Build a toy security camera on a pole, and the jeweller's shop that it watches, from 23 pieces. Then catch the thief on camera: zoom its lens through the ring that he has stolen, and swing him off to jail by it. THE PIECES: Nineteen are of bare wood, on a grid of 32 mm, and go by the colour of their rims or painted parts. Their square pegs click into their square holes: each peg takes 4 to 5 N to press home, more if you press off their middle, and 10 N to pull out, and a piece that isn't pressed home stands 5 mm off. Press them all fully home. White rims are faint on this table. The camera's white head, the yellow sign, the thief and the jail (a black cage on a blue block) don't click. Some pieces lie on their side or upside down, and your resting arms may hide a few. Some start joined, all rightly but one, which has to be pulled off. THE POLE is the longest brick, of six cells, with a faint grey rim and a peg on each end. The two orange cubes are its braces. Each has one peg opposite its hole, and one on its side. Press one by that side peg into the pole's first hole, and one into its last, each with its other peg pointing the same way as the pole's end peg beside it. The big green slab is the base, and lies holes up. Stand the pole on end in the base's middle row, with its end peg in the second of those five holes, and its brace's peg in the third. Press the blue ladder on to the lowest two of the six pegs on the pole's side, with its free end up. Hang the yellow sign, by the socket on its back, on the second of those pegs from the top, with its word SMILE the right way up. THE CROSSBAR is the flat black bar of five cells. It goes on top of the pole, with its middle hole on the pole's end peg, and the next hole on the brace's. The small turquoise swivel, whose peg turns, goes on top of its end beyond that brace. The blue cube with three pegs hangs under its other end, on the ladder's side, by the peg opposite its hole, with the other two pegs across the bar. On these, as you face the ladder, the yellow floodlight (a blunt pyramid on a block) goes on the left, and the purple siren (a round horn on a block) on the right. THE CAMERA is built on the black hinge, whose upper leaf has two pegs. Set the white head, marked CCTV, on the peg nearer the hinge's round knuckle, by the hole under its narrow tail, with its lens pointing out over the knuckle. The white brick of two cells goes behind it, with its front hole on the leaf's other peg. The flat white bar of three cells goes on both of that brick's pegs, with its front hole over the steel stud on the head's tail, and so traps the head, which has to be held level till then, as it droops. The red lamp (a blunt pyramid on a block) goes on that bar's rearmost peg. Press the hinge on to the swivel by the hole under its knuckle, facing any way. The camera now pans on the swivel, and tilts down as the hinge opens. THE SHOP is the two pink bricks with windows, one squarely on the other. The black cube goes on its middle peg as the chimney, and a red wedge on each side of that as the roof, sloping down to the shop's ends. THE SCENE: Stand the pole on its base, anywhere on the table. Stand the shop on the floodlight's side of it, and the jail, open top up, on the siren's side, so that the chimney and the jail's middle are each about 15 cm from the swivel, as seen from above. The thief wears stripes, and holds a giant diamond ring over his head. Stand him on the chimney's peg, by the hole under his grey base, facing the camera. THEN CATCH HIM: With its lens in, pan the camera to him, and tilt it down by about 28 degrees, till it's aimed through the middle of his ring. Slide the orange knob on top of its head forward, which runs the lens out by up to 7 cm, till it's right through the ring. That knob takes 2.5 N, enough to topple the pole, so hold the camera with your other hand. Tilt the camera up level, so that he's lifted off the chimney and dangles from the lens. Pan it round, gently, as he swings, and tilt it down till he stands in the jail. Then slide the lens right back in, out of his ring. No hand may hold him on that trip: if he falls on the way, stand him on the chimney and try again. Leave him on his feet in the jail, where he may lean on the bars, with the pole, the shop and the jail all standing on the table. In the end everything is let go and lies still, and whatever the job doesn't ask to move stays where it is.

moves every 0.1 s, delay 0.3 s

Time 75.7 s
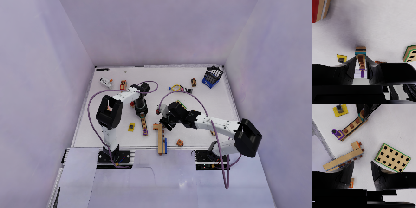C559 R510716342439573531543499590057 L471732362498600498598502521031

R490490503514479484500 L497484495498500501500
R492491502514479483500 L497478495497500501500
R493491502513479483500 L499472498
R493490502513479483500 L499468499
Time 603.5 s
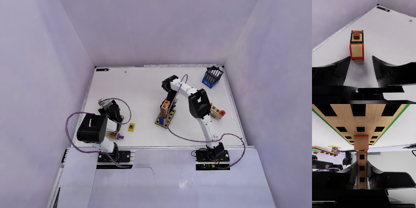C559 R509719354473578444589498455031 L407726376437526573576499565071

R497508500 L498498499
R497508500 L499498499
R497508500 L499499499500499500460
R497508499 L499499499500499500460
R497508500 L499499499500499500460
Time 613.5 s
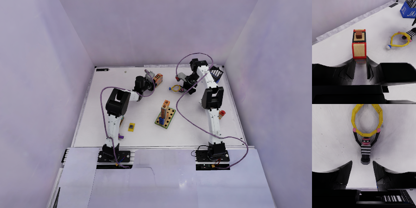C559 R560728414470595500519506598070 L494727434562525574577501436031

R497480510507501506500 L500504499
R497480510507501506500 L499504499
R498480509506501506500 L499504499
R498480508506501505500 L498504499
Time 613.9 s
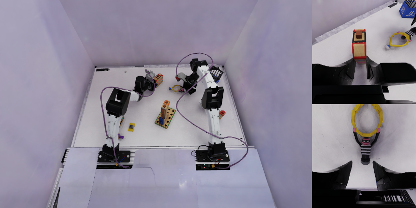C559 R560728415470595500519506598070 L495727433563525574576500435031

R498480509506501505500 L498504499
R498480510507501506500 L498504499
R498480510507501506500 L498504499
R497480510507501506500 L499504499
R498480509506501506500 L499504499
R498480508506501505500 L499504499
R498480508506501505500 L498503499
R498480510507501506500 L498503499
R494488511507501506500 L499504499
R490494511507502507500 L499504499
R490494511506502507500 L499504499
R487491513508502507500 L498503499
R486486516509502507500 L498503499
R487489514508502507500 L498503499
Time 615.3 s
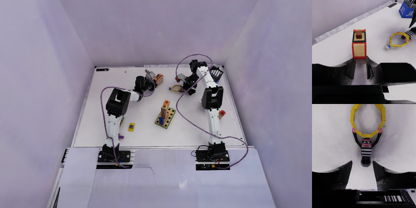C559 R560732414470595498519508598070 L495727433563525574576500435031

R489484513508503507500 L499503499
R490485512507503507500 L498504499
R491485512507503506500 L498503499
R490485512507503506500 L499503499
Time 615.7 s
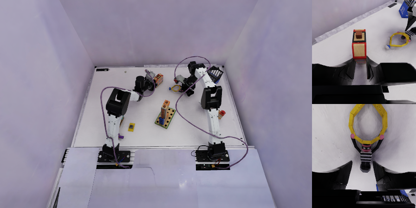C559 R558734415470595499518507598070 L495727433563525574576500435031

R490486512507503506500 L499503499
R490488511507502506500 L499503499
R489490510506502506500 L499503499
R490490510506502506500 L499503499
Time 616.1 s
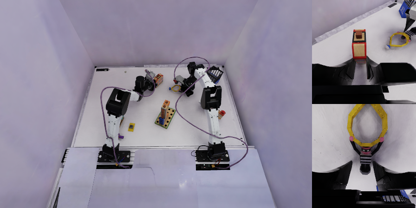C559 R557736415469595500518506598070 L495727433563525574576500435031

R490489510505502506500 L499503499
R491489509505502506500 L499503499
R491489508505501506500 L499503499
R492489507504502506500 L499503499
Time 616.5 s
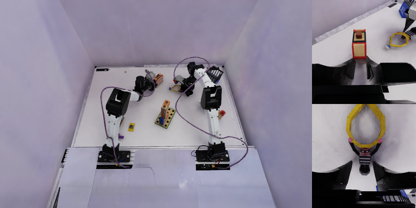C559 R557736416469595501519505598070 L495727433563525574576500435031

R493489507504502506500 L499503499
R493489507504502506500 L499503499
R493489507504502506500 L499503499
R493489507504502506500 L499503499
R493489507504502506500 L499503499
R493489507504502506500 L499503499
R493489507504502506500 L499503499
R493489507504502506500 L499503499
R493489507504502506500 L499503499
R493489507504502506500 L499503499
R493489507504502506500 L499503499
R493490508504502506500 L499503499
R493491508504502506500 L499503500
R493491508504502506500 L499503500
R493491508504502506500 L499503499
R493491508504502506500 L499503499
R493491508504502506500 L499503499
R493491508504502506500 L499503499
R493491508504502506500 L499503499
R493491508504502506500 L499503500
R493491508504502506500 L499503499
R493491508504502506460 L499502500
R493491508504502506460 L499503499
R494490506503502506460 L499503500
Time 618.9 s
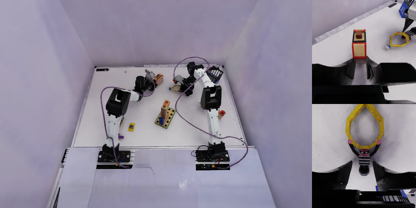C559 R556736416469595502519504598070 L495727433563525574576500435031

R495490502501502505468 L499503499
R496490501501501505471 L499503500
R496490501501501505471 L499503499
R496490501501501505471 L499503500
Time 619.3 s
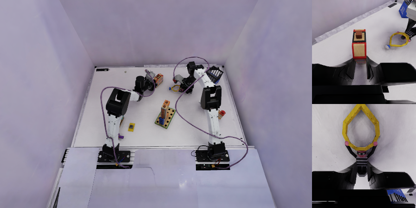C559 R556736418468595505519501598030 L495727433563525574576500435031

R496490500501501505490 L499503500
R496490500500501505490 L499503499
R496490500500501504490 L499503499
R496490500500501504490 L499503499
R496490502501501504490 L499503499
R496490502501501504490 L499503500
R496490502501501504490 L499503499
R496490502501501504490 L499503499
R498478497501501504490 L499503499
R499467491501501503490 L499503500
R503450488502503502490 L499503499
R508435486505505501490 L499503500
R510437504512511503490 L499503499
R510446521517516505490 L499503499
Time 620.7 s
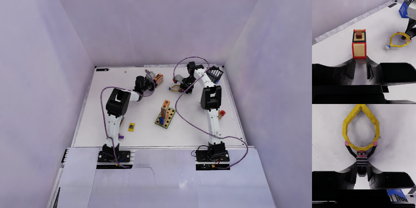C559 R555736417466594503519503598030 L495727433563525574576500435031

R509462536520520508490 L499503500
R512475548522522510490 L499503499
R514478552523523511490 L499502500
R514470556526523512490 L499503500
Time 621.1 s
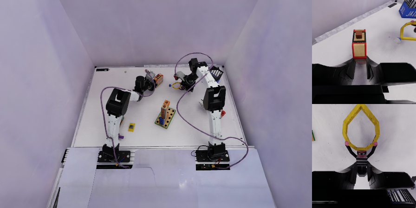C559 R555724415464593510526500597030 L495727433563525574576500435031

R509458559529522514490 L499502499
R505449562531521515490 L499503499
R503448551527515512490 L499503499
R495449552527513513490 L499503499
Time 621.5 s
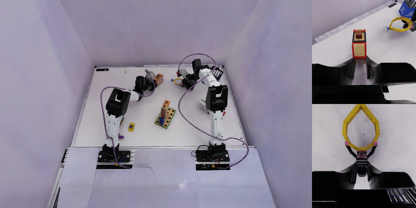C559 R557729424460588526545494589030 L495727433563525574576500435031

R488452552527512515490 L499503499
R490456543524509512490 L499502499
R484455545525508514490 L499503499
R479454547525508515490 L499503499
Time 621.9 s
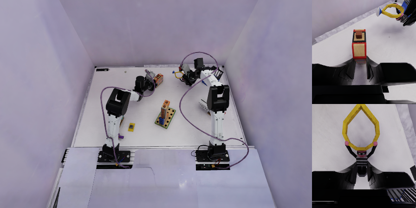C559 R556726435456578545558487580030 L495727433563525574576500435031

R482457540522507513490 L499503499
R476458539523506515490 L499503499
R472464537522505517490 L499503499
R469465537523504520490 L499503499
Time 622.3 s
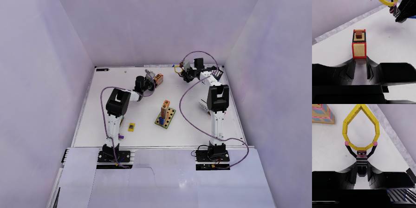C559 R552722444451565558566484573030 L495727433563525574576500435031

R466463537524504522490 L499503499
R466462532524503523490 L499503499
R466460527523502524490 L499502500
R467455521523500524490 L499503500
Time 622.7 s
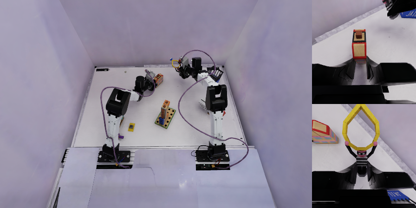C559 R543716451444548568571485569030 L495727433563525574576500435031

R467451517524499525490 L499503499
R469449511524498525490 L499503499
R470449505523497525490 L499503499
R472449498523496525490 L499503499
